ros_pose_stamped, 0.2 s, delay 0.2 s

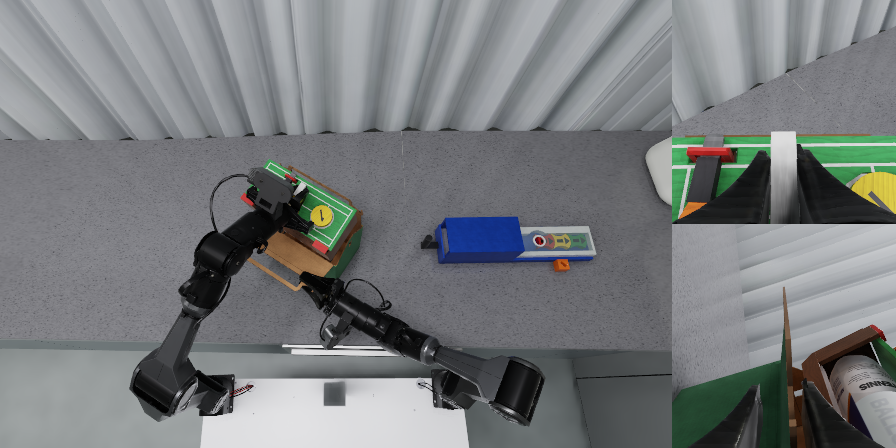R 222 53 181, 57 82 1, 23 -17 96, 20. L 368 58 331, 73 -50 -47, -57 -82 0, 12. Camera -1 -4 1056, 38 -1 -92, -3 -100 0
right_pose: {position: {x: 0.2220, y: 0.0531, z: 0.1812}, orientation: {x: 0.303, y: 0.636, z: 0.700, w: 0.112}}
right_gripper: {position: 0.0196}
left_pose: {position: {x: 0.3684, y: 0.0575, z: 0.3308}, orientation: {x: 0.820, y: -0.253, z: 0.489, w: 0.153}}
left_gripper: {position: 0.0120}

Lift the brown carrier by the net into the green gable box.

right_pose: {position: {x: 0.2220, y: 0.0530, z: 0.1812}, orientation: {x: 0.303, y: 0.637, z: 0.700, w: 0.112}}
right_gripper: {position: 0.0198}
left_pose: {position: {x: 0.3806, y: 0.0480, z: 0.2996}, orientation: {x: 0.832, y: -0.255, z: 0.470, w: 0.149}}
left_gripper: {position: 0.0000}
